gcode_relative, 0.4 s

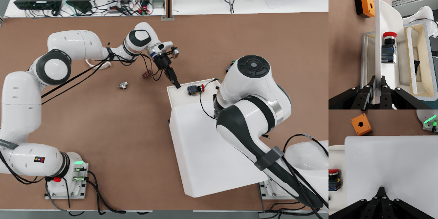R 166 -183 305, 0 -1 -100, -97 -23 0, 1. L 373 -38 161, -80 -52 -31, -31 -8 95, 14. Camera -78 8 1035, 35 2 -94, 0 -100 -2

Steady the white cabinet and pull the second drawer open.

T1 G91 G1 X0.0 Y0.0 Z0.0 A0.0 B0.0 C0.0 S0.4
T2 G91 G1 X-0.5 Y-0.4 Z0.7 A0.1 B-0.4 C0.1 S43.9
